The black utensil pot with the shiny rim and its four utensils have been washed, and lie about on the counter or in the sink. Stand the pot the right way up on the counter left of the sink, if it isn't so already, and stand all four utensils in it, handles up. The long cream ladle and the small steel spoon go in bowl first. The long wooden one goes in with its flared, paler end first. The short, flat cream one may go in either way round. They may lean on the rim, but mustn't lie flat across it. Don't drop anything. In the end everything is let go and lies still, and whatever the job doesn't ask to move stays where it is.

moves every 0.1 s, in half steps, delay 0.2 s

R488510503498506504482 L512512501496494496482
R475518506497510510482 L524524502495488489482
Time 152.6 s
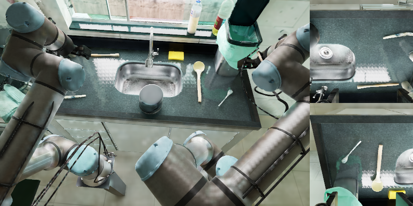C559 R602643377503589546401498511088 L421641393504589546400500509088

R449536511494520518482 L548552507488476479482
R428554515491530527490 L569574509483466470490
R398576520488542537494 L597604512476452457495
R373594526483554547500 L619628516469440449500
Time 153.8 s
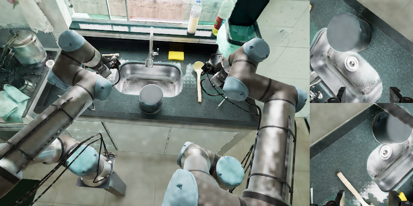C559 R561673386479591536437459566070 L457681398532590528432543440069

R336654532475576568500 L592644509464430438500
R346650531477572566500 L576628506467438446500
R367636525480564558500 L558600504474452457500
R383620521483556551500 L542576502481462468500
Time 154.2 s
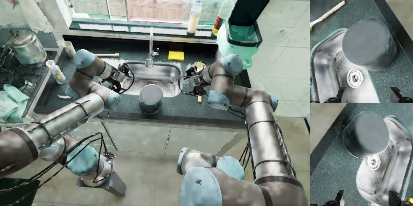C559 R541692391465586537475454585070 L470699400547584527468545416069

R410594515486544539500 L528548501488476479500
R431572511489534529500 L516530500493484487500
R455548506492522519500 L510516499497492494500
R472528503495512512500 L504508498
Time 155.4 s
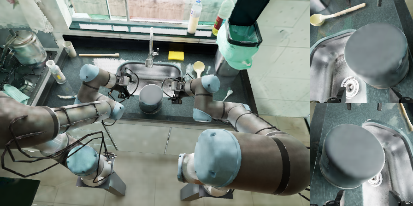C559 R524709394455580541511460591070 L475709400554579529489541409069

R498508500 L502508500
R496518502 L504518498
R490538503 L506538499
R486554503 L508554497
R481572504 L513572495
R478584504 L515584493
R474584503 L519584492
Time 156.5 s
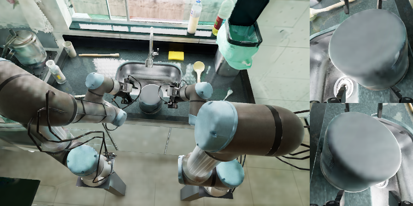C559 R520724395455580541511460591070 L478724399554579529489541409069

R484526502 L514524497
R490516501 L510514499
R494510501 L506508499
R498504502 L504504498
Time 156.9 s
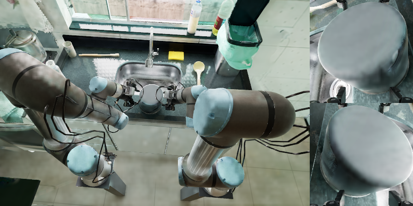C559 R517728395455580541511460591070 L480728399554579529489541409069

hold
hold
hold
hold
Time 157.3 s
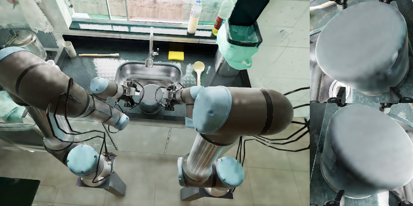C559 R517729395455580541511460591070 L481729399554579529489541409069

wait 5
R498500500
hold
R496500500 L502500500
R494500499
R494500499
R494500499
R494500501 L504498500
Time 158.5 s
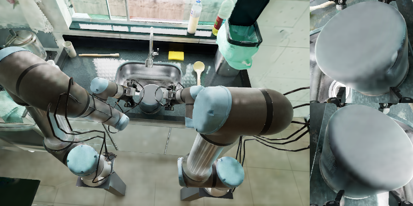C559 R516729396455580541511460591070 L481729399554579529489541409069

R496500502 L504498500
R496500502
R496500502
R494500499 L502500500
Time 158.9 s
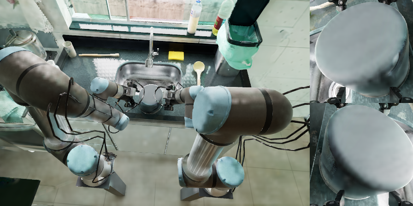C559 R516729396455580541511460591070 L481729399554579529489541409069

R496500500
hold
hold
hold
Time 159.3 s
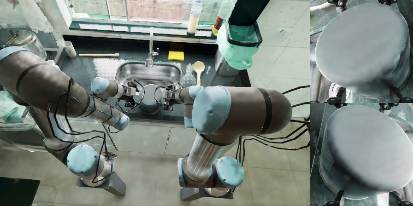C559 R515729396456580541511460591070 L481729399554579529489541409070

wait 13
R494498499 L504498500
R492494499 L506494499
R492488499 L506488499
R492482497 L506482499
R494480497 L506480499
R494480497 L506480501
R494484497 L506484501
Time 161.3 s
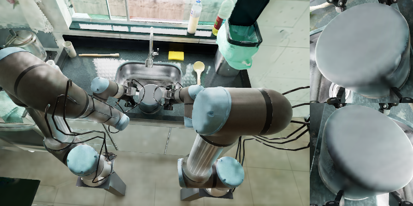C559 R515728396456580541512460591070 L481728399554579529489541409070

R494488497 L504488500
R494492497 L504492500
R494494497 L504494500
R494496497 L504494500
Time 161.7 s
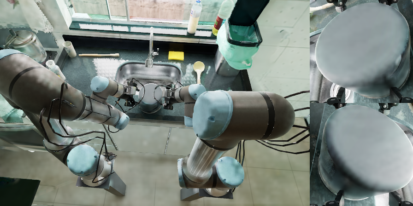C559 R515726396456580541512460591070 L481726399553579529489541409070

R494496497 L504496498
R494496497 L504496498
R494496497 L504496498
R494496497 L504496498
R494498497 L504496498
R494498497 L504496498
R494498497 L504496498
R494492497494498503500 L504492498492502499500
R494488497487498505500 L502486498486502499500
R492480495475498506500 L502480498474500501500
R492472495465498507500 L502472496466500503500
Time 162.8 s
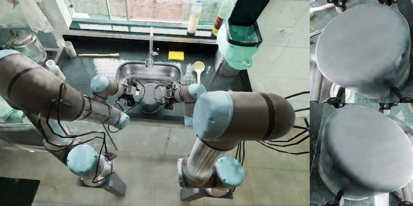C559 R515726396456581540512461591070 L481726399553580528489539409070

R492468495455498508500 L500466496453500503500
R493464493445498509500 L501462494445500505500
R491462493439498510500 L499460494439500504500
R491462491435498510500 L499458492435500506500
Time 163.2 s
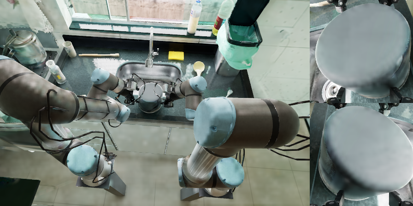C559 R515723396454585527512476596070 L481723399552584515489524404070

R491462491435498510500 L499460492433498505500
R493466491433498509500 L499464492431498505500
R493470491433498509500 L499468492431498505500
R493474491433498509500 L499474492431498505500
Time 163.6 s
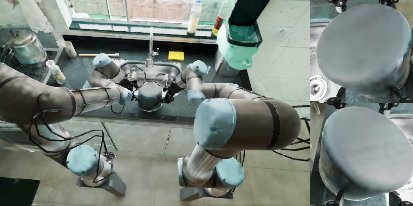C559 R514720395452587503512503599070 L481719398549587492489497401070

R493480491431498509500 L499478494431498505500
R491482491431498509500 L499482494431498505500
R491488493431498509500 L499488494431498505500
R491492493431500509500 L501490494431498505500
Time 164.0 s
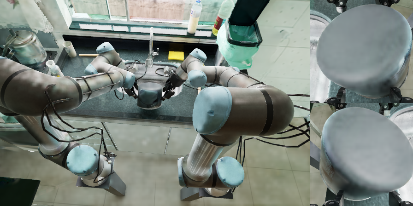C559 R514717394449583478511531594070 L480716397547582468490469406070

R491496493431500509500 L500496496431498505500
R493498493431500509500 L500500496431498505500
R493502493431500509500 L500504496431498505500
R493506493431500509500 L500508496431498505500
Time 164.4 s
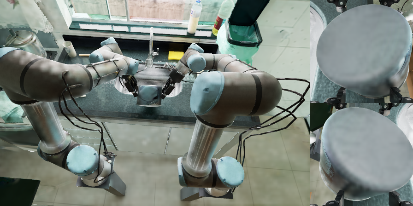C559 R514717394447572455509557581070 L480716396545571446492443418070

R492508495435500508495 L500510496433498503500
R492510495439500508495 L500512496437496504500
R492510495449500507500 L502512498447496503500
R492510497457500506490 L502514498455496504500
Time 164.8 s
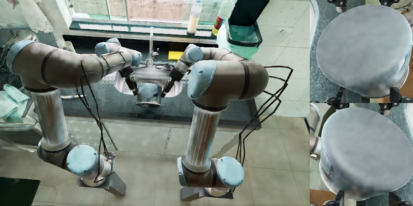C559 R513718393445555437507578562070 L479717395543555428494422437070

R492510497465500505500 L504514500464498502500
R498512498469500505500 L504514500470498501500
R498514500469500505500 L504516500468498501500
R498512500474502503504 L506514501472496501500
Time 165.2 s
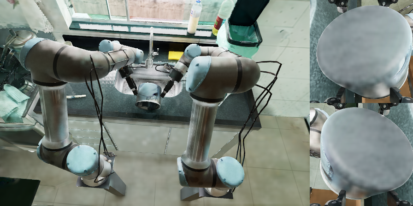C559 R513719392445544429505587550062 L479718395543544421496414449070

R498508500482502502505 L506510501480498500500
R496506500486502503505 L506510501484498500500
R496506500488502503505 L506508501488498499500
R496506502490502503500 L504508500490498499500
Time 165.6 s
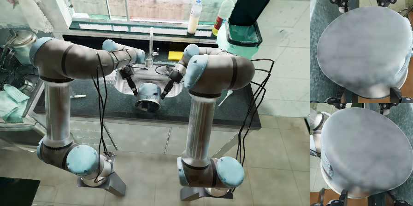C559 R513721392444536425504591541065 L479719395543536417497409459070

R496506502490500501500 L504508500490498499500
R496506502492500501500 L504508502490498499500
R496506502492500501500 L504510500490498499500
R496506502494500501500 L504508500492498499500
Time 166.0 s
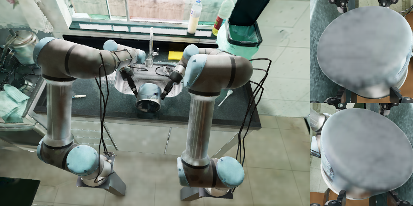C559 R513722392444532423504593536066 L479720395543532416497407463070

R496506500 L504508500494498499500
R496508500 L504508500
R496508500 L504510500
R496506500 L504508502
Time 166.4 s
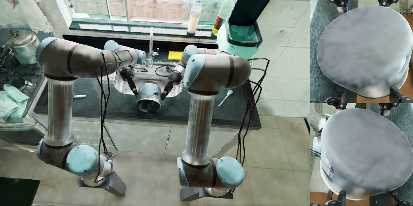C559 R513722392444530423503594534066 L479721395543530415497406466070

R496506500 L504508502
R496506502 L504508502
R496506502 L504508502
R496504500 L504508502
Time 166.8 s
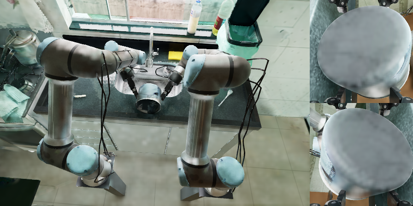C559 R513723392444530422503594534066 L479722395543530415497406466070

R496504500 L504506500
R498502500 L504504500
L504504500
L504504500
L504504500
L504504500
L504504500
L504504500
L504504500
L504504500
L504504500
R498500500500502500519 L504502500500498500515
R498500500502502500519 L502502500502498500515
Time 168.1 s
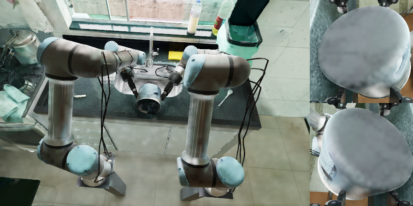C559 R513724392445530422503594534066 L479722395543530415497406466070

R500500500506502501519 L500502500506498499515
R502498500512502499519 L498502502510500499515
R506496501518500500508 L494500499518500498500
R506496501524500498500 L492500501524500498500
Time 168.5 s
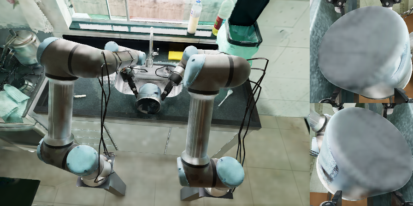C559 R513724392444531423504594535085 L480722395544531415497407464085

R506498501520500498500 L494500499520500498500
R504498500516500500500 L496500500514500499500
R504498500510502499500 L498500500508500499500
R504498500
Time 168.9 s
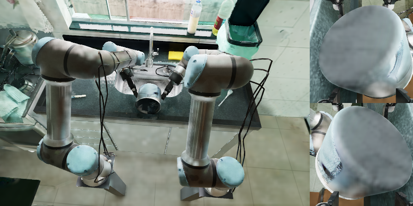C559 R514724392444538426504590543085 L479722395544538418496410456085

R502498500
hold
hold
hold
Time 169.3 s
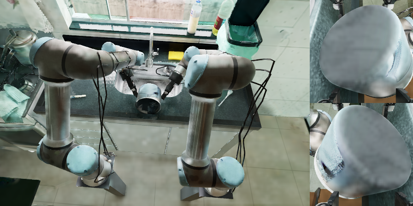C559 R514724392444540427505589545085 L479722395544539419496411455085

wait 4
R508496499504498500500 L492498501504500500500
R514494497508498499500 L486494501508500499500
R530488497518494500500 L478486496518496500500
R545484496528492499500 L473480493526492503500
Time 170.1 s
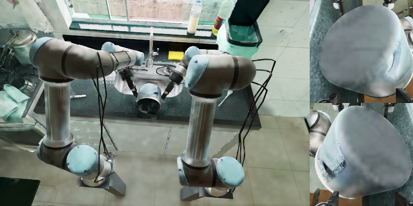C559 R514724392444540428505589546085 L479722395544539419496411454085

R566478499540482500500 L472466483535480508500
R582474502550472501500 L474456475543470510500
R600470508560458504500 L486444462549456517500
R613468513566446505500 L495434451552444519500
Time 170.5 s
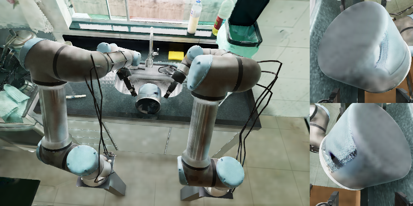C559 R520721392447549431502582557085 L476719394547549426500417444085

R623468518572436505500 L512426439552430523500
R628468523574428505500 L525422432554422525500
R628470527574422503500 L543424428554414527500
R628472531576418504500 L553430427554412527500
